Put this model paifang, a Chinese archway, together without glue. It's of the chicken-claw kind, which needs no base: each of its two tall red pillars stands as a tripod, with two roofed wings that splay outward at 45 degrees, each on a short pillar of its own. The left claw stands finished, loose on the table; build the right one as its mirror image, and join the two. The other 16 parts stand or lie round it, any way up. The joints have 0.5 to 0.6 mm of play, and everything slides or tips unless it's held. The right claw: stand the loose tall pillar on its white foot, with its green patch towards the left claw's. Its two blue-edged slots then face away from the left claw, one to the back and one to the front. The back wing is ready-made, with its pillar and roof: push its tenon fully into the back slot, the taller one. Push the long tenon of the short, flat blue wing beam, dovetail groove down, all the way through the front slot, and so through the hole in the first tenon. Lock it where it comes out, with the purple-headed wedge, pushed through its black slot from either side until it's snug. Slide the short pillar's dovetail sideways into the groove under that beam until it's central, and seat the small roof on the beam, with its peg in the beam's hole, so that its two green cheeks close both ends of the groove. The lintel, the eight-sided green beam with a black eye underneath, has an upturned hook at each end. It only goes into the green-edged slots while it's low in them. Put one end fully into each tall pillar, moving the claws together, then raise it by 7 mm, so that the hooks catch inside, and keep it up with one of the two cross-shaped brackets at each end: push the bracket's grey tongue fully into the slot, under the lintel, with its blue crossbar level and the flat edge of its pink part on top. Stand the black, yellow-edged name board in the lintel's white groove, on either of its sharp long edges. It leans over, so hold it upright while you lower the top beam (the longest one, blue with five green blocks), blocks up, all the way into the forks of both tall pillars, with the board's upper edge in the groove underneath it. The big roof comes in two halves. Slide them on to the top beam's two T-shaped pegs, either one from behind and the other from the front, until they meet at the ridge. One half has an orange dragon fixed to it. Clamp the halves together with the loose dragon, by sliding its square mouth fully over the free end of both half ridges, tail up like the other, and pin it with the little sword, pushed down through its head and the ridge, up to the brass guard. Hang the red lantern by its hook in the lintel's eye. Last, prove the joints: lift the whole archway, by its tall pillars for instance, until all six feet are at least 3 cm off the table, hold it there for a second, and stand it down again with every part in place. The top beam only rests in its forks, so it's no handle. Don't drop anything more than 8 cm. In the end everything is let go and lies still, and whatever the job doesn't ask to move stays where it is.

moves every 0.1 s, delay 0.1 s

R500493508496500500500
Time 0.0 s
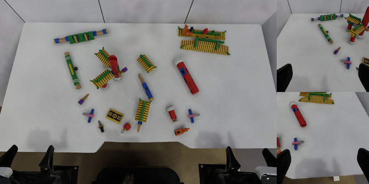C573 R584638247506552585600497496100 L426633248501550586600498500100

R501486517492501500500
R501482525490500500500
R501480529491500500500
R499482532491500500500
R500485534491500500500
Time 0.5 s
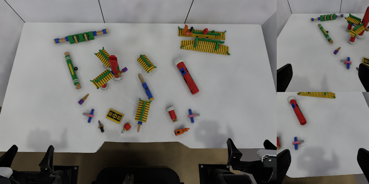C573 R584634256506565576600496496100 L426633248501550586600498500100

R500488536492500500500
R499490538492499500500
R500493538492500500500
R501496538493501499500
R496508539499496494490
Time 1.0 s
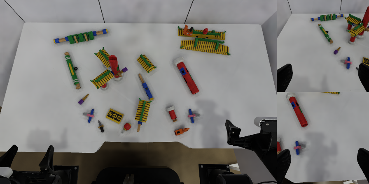C573 R583633269504576565600496498100 L426633248501550586600498500100

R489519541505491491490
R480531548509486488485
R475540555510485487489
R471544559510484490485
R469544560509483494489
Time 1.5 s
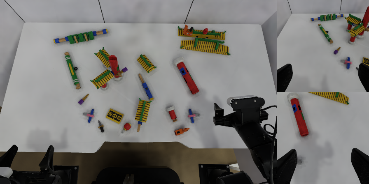C573 R576645286504571570598483512078 L426633248501550586600498500100

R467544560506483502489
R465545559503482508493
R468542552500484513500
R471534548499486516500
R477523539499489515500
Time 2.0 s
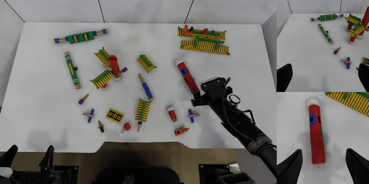C573 R564666308484569570593487533065 L426633248501550586600498500100

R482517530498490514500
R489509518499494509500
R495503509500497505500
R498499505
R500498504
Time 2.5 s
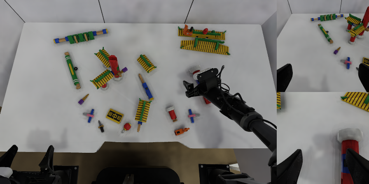C573 R558673317468568566591501542065 L426633248501550586600498500100

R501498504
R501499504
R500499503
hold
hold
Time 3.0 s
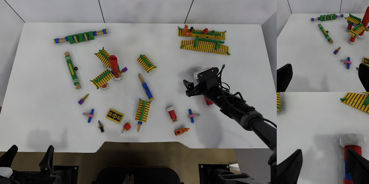C573 R558672318468567567591502542065 L426633248501550586600498500100

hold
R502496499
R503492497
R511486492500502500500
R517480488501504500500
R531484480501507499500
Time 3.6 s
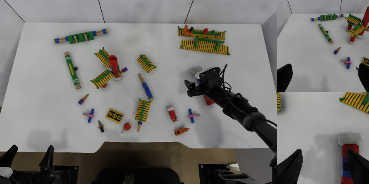C573 R561669317468567567591502541064 L426633248501550586600498500100

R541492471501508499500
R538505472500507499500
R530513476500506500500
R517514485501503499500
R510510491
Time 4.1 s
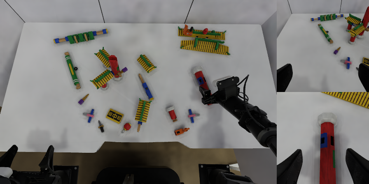C573 R575670308475567570595501533064 L426633248501550586600498500100

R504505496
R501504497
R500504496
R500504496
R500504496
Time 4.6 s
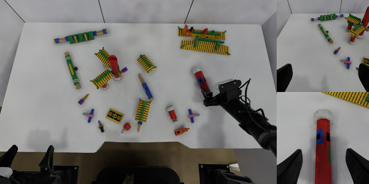C573 R576671307476566571595500532064 L426633248501550586600498500100

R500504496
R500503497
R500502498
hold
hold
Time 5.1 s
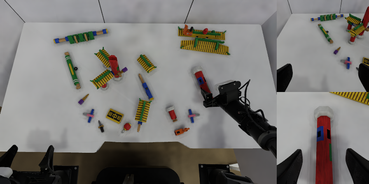C573 R576672306476567571595500532064 L426633248501550586600498500100

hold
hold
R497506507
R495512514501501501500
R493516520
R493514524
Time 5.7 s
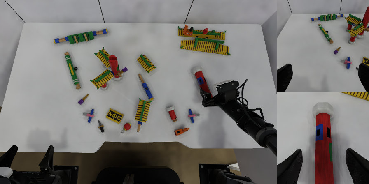C573 R575676308476568570595502530064 L426633248501550586600498500100

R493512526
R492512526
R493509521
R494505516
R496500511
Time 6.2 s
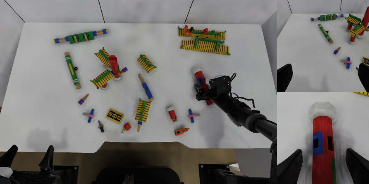C573 R573683316477567570595502530064 L426633248501550586600498500100

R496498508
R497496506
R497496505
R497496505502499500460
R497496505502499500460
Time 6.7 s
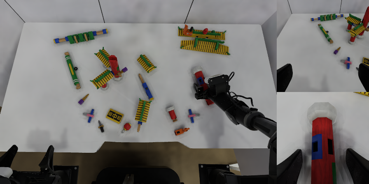C573 R573683317477567570595501530050 L426633248501550586600498500100

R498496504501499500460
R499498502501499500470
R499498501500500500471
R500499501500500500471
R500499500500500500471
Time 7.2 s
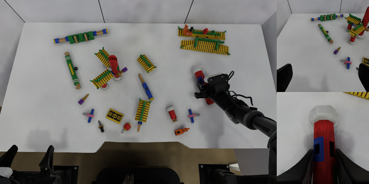C573 R572683318476566571595501530030 L426633248501550586600498500100

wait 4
R499491500
R499483500
R495477501503493492490
R490475503507486484490
R485477503509478474490
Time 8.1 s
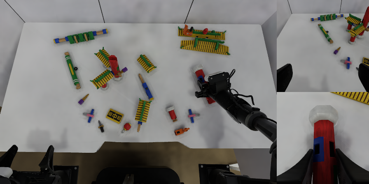C573 R571678318477567570593495536030 L426633248501550586600498500100

R483479503510474468490
R483481503510472465490
R483482503510471464490
R483483504509471464490
R483483504509472464490
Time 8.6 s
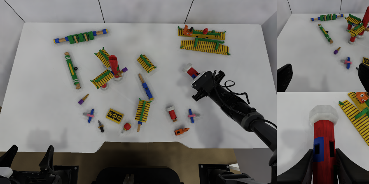C573 R564672319478568570563455563030 L426633248501550586600498500100

R483484504509472464490
R483485503509471464490
R482486503508472464490
R482487503508473464490
R482488503508472463490
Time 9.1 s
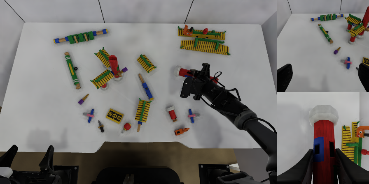C573 R556667320483571568503431572030 L426633248501550586600498500100

R483489504509472463490
R484491504508473463490
R485493504506473462490
R485497504505473461490
R486499504504473460490
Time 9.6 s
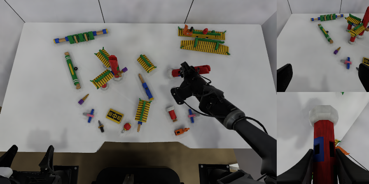C573 R547663322489570571441438552030 L426633248501550586600498500100

R485501503503475461490
R486501504502475460490
R488503503501478463490
R490504503501480466490
R494506502500485474490
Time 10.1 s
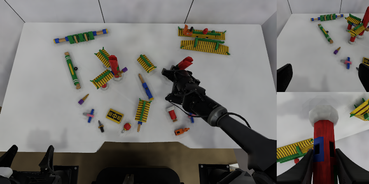C573 R539663323499569572403481516030 L426633248501550586600498500100

R496507501499489479490
R499509501499493486490
R501510501500497492490
R503511501500499496490
R504512500
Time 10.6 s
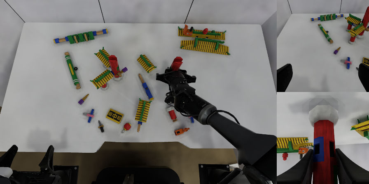C573 R537665324502569572400497505030 L426633248501550586600498500100

R504511499
R503509498
R503506498
R503505498
R503505498
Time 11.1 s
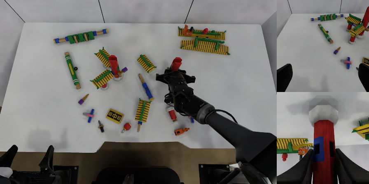C573 R537667324502569572400498505030 L426633248501550586600498500100

R503505498
R502505498
R502503499
R501502499
hold
hold
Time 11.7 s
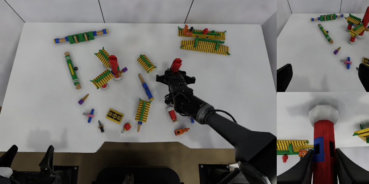C573 R537668324503570572400499505030 L426633248501550586600498500100

R501502500
R501503500
R501504499
R501505499499501499490
R501505500
R502505500
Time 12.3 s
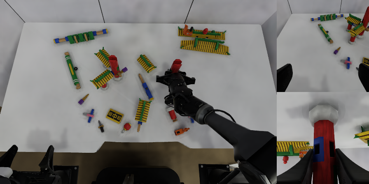C573 R538670323504570571400500505030 L426633248501550586600498500100

R502502500
R501502500
R501502500
R501502499
R501502499
R501502500
R501502500
R501501500
R501501499
R501501500
R501501500
hold
R501501500500500499515
R501501500500500500515
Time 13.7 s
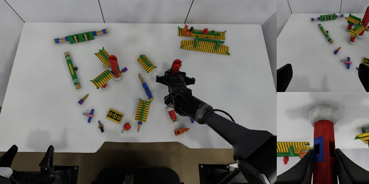C573 R538670323504570571400500506031 L426633248501550586600498500100

R500501500500500500512
hold
R499498500
R499498500
hold
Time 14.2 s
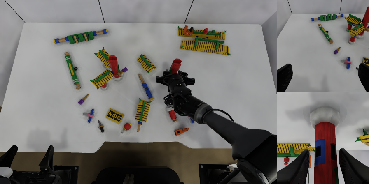C573 R538671323505570571400501506044 L426633248501550586600498500100

R499491492
R498483484
R498477478
R498474476
R500475475
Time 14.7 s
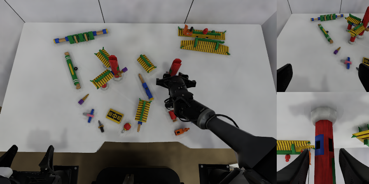C573 R537666318504570571400500506044 L426633248501550586600498500100

R500476475
R503481470500502511500
R505486464500503523500
R501493460498506536500
R495497460497509546500
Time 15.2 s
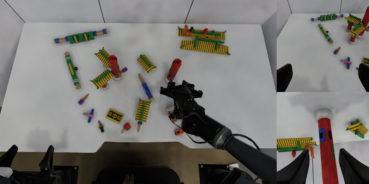C573 R539659305494570571402483509044 L426633248501550586600498500100

R489499463493511549500
R486500466490511550500
R484501470486512549500
R483502472482513548500
R481504475478513546500
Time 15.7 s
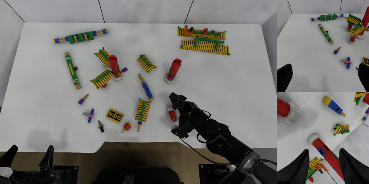C573 R536661290462567564436431533044 L426633248501550586600498500100

R479505477476513544500
R478505481472515543496
R477506485469514541500
R476509488465513538500
R476511489463512535500
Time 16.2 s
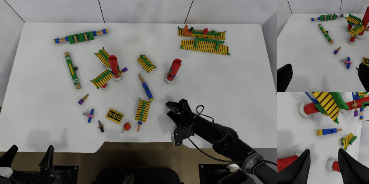C573 R529665283440562551483428567041 L426633248501550586600498500100

R475513492461511533500
R475513494460510531500
R475511499463508527500
R476508503466507524500
R479506508474505518500
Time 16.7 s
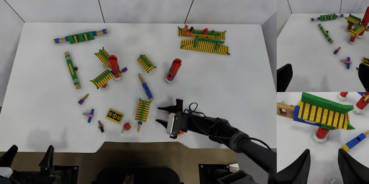C573 R519673279422556527519481596040 L426633248501550586600498500100

R481505510480503514500
R487501509489501509500
R492497506496500506500
R496495504499500504500
R497495504500500503500
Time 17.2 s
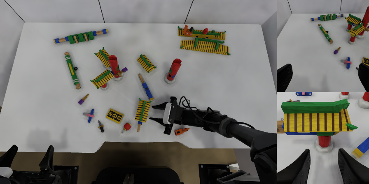C573 R515676281417553519523500597040 L426633248501550586600498500100

R497495504501500503500
R497495504501500503500
R498496503
R499497502
R500498502
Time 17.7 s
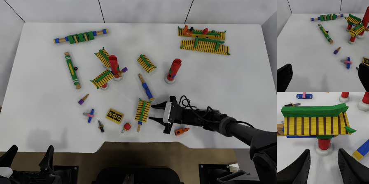C573 R515675281416551519522501597040 L426633248501550586600498500100

hold
hold
hold
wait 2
R494503501
R488505501
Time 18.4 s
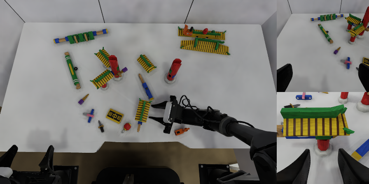C573 R515675282416550519523501597040 L426633248501550586600498500100

R485507502
R485509502
R486510503
R487510503
R489509502
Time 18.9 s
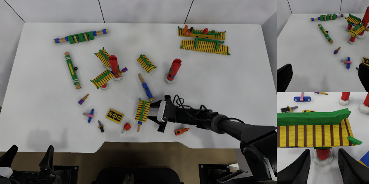C573 R508678283415549520523501597040 L426633248501550586600498500100

R490508502
R494506501
R496505500
R499504499
R499503499
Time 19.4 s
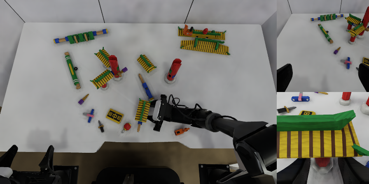C573 R506679284415549520524501597040 L426633248501550586600498500100

R500503499500500499460
R500503498500500499460
R500502498500500499475
R500502498500500500479
R501502498500499500479
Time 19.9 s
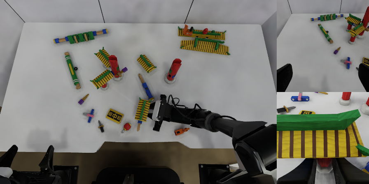C573 R506679284415549520524500597022 L426633248501550586600498500100

R501502498500499500479
R501502498
R500501498
R500501498
R500501498
